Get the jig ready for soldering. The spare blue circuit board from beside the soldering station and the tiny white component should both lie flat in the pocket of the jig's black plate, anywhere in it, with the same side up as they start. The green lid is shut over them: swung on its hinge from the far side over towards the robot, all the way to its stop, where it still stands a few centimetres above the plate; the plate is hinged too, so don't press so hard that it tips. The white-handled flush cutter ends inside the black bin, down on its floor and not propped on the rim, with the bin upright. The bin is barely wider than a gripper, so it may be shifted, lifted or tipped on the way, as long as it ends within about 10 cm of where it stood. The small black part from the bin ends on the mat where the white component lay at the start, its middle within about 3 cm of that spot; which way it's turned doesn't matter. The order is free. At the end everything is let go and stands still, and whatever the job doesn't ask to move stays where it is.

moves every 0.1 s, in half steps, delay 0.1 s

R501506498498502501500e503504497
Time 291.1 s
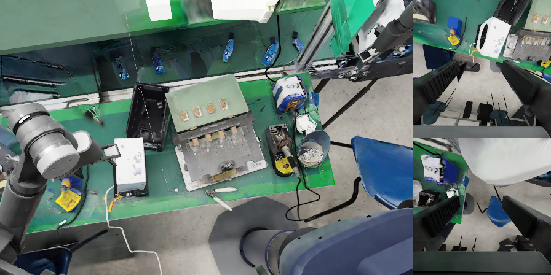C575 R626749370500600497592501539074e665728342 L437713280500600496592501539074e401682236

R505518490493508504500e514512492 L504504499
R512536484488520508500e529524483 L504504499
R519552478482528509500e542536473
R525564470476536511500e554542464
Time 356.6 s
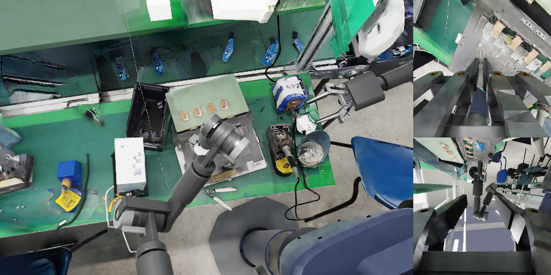C575 R574737325408510462539511408053e710747304 L501779301494600499567505574007e470746253

L509498502
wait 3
L502502501
L503504503
L503502503
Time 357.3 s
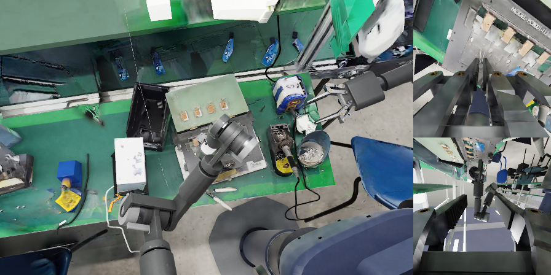C575 R574737325408510462539511408053e710747304 L503779302493600499569505572007e473746254

L502502501
L502504501
L503504503
L503504503e488496503
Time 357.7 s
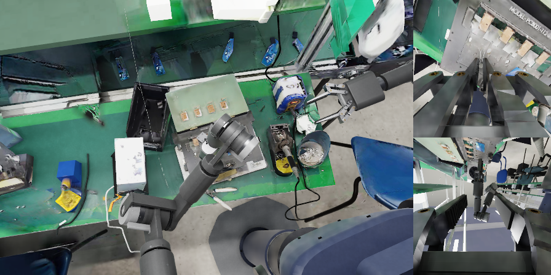C575 R574737325408510462539511408053e710747304 L504780302493600500569505572007e473746254

L502504501e486496502
L499502504
L499502504
L501502502
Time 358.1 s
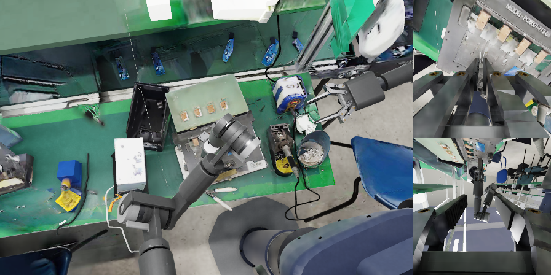C575 R574737325408510462539511408053e710747304 L505780303493600500570505571007e473745254

L501502502499500498500
L501504502
L500506500
L498506501
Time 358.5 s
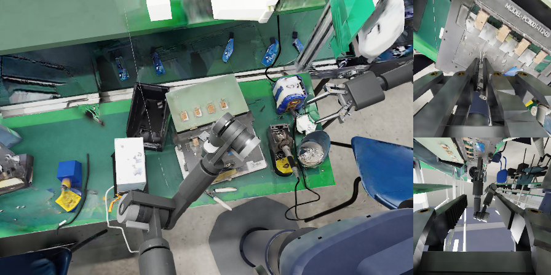C575 R574737325408510462539511408053e710747304 L505781304494600500570504572007e472745255

L498506501
L498506499
L498506499
L498506501
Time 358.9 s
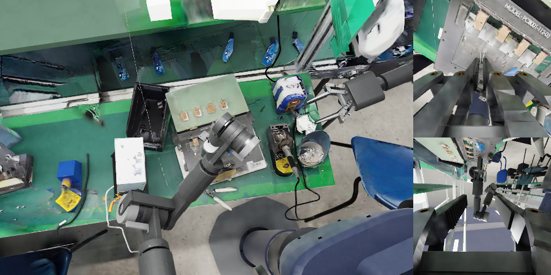C575 R574737325408510462539511408053e710747304 L505781304494600500570504572007e472745254

L500506500e488498501
L499506498e485498500
L500500500
L500500500
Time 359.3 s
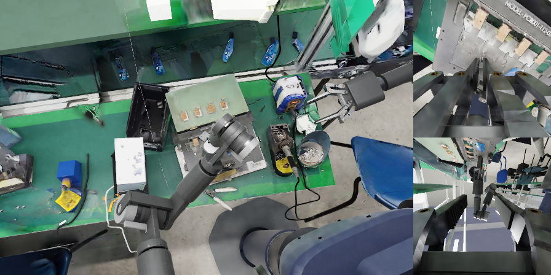C575 R574737325408510462539511408053e710747304 L506782304494600500570504571007e471745254

hold
hold
L500502500500500500517
L500500500500500500517
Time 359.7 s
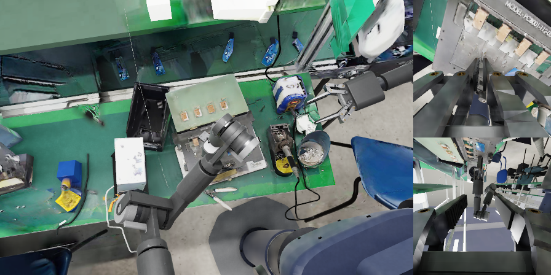C575 R574737325408510462539511408053e710747304 L506782304494600500570504571008e471745254

L498500501500500500513
hold
hold
hold
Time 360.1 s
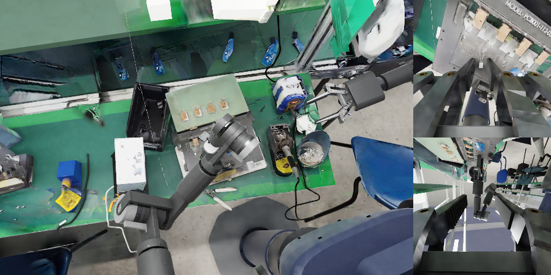C575 R574737325408510462539511408053e710747304 L506782304494600500570504571021e470744255

hold
L500488500
L500478500
L487464514499508498507
L472452527499516496507
L456446542498524494505
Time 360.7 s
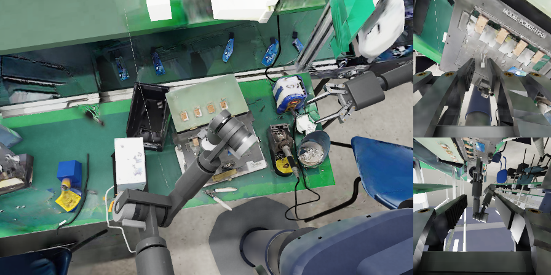C575 R574737325408510462539511408053e710747304 L504777305495600499573504568025e469741257

L446450551498530492500
L441450555498528494500
L442450552498528494500
L456460542498524494500
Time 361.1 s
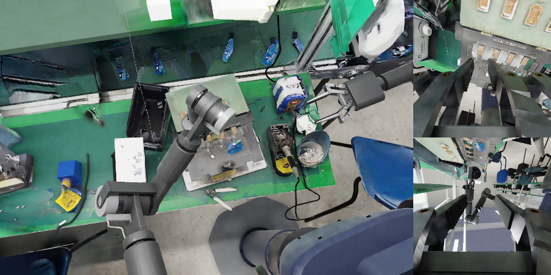C575 R574737325408510462539511408053e710747304 L494768314500600497587502549027e461731263

L465470531499516496500
L480482516499508498500
L493494504
hold
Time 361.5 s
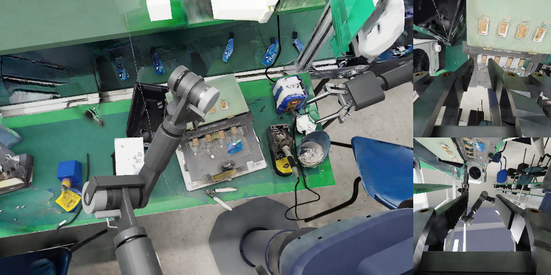C575 R574737325408510462539511408053e710747304 L488762320502600496592499540027e456724266

hold
L497500503e498500501
L491504511500504500500e496496501
L483508520499510498500e492494500
L473510529501512496500e490492501
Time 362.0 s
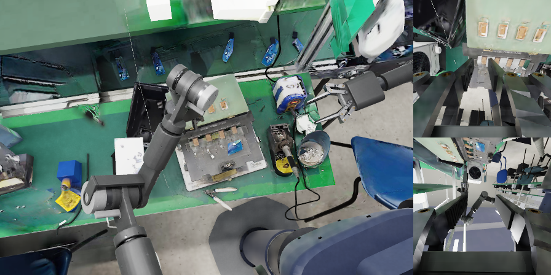C575 R574737325408510462539511408053e710747304 L487763321503600496593499537027e455723266

L462512536500512494500e485490500
L455516538500516494500e484486501
L444518543503518495500e482484501
L436520544503518495500e480484502
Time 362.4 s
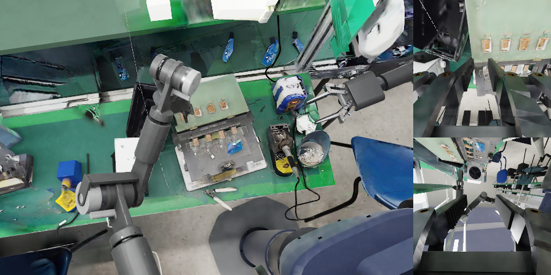C575 R574737325408510462539511408053e710747304 L479766329507600496597494524027e452721267

L427520544503518497500e480482502
L422520541505518496500e479482500
L416522539506518498500e479482500
L416520533506518498500e481482499
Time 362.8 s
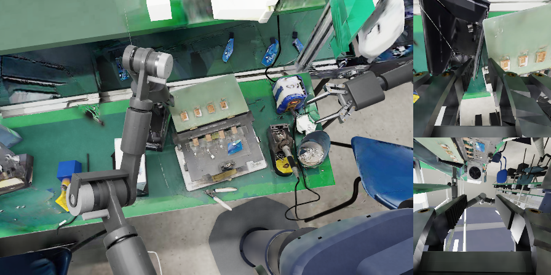C575 R574737325408510462539511408053e710747304 L464771339509600499599491508027e448717267

L417518528506516500500e481482499
L419518521504514501500e483484499
L427516515504514501500e485484500
L441512511504510501500e487490499
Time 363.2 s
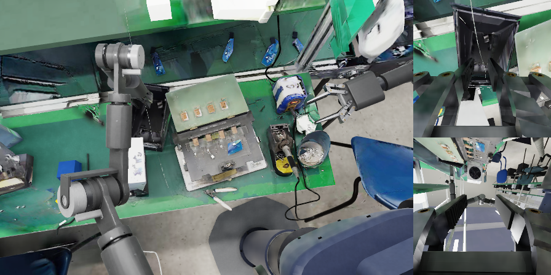C575 R574737325408510462539511408053e710747304 L447775344510600502599491494027e445714267

L456510506502506501500e492492500
L473504501e496494499
L490500501e498498501
hold
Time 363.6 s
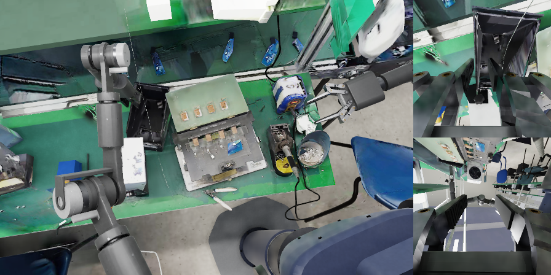C575 R574737325408510462539511408053e710747304 L439777346509600503599491490027e443712267

hold
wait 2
L502510499
L502520499
L504526499500502500500
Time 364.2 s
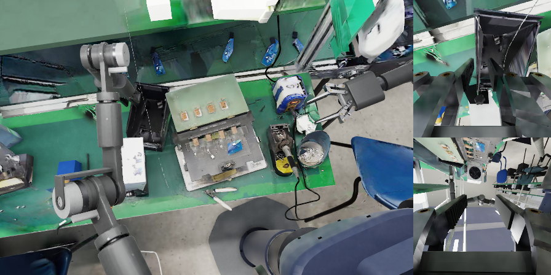C575 R574737325408510462539511408053e710747304 L439777346509600504599492490027e443712267

L505528496
L503524497
L504522499
L504524499
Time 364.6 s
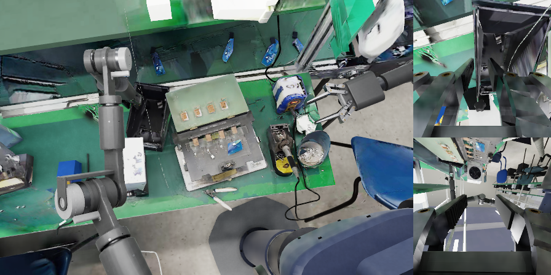C575 R574737325408510462539511408053e710747304 L439782346509600504599492490027e443715266

L501516498500502500494
L501506498500502500494
L502500499500500500488
L500500500500500500488
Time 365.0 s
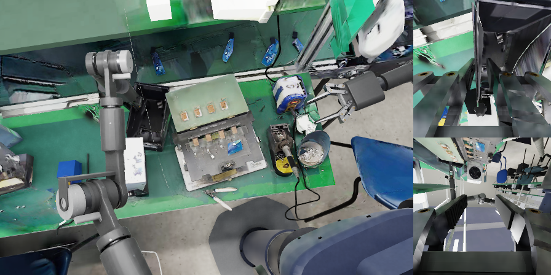C575 R574737325408510462539511408053e710747304 L439784346509600504599492489020e444716265

L500500500500500500492
hold
hold
hold
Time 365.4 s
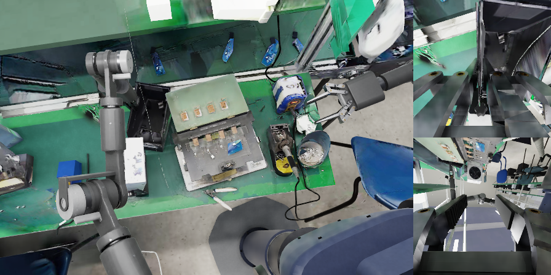C575 R574737325408510462539511408053e710747304 L439784346508600504599492489007e444716265

hold
L500500500500500500495
L502500499500500500495
hold
hold
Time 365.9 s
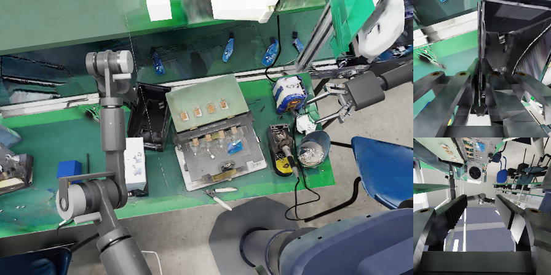C575 R574737325408510462539511408053e710747304 L439784346508600504599492489004e444716265

hold
L496500499500494500504
L493500496499488498500
L490502493499478498500
L484502488500468500500
